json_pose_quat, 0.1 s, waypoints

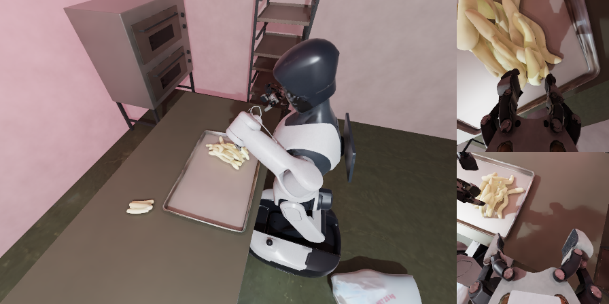R 256 -444 236, 76 30 -58, 39 -92 2, 120. L 321 -148 100, 25 -16 -96, -55 -84 0, 48. Camera 137 692 1016, 20 -63 -75, -95 -31 0
{"right": {"position": [0.256, -0.444, 0.236], "rotation": [0.080, -0.870, -0.180, -0.453], "gripper": 0.120}, "left": {"position": [0.321, -0.148, 0.100], "rotation": [0.044, 0.948, -0.281, 0.142], "gripper": 0.048}}

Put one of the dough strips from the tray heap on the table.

{"left": {"position": [0.322, -0.150, 0.093], "rotation": [0.045, 0.946, -0.289, 0.142], "gripper": 0.036}}
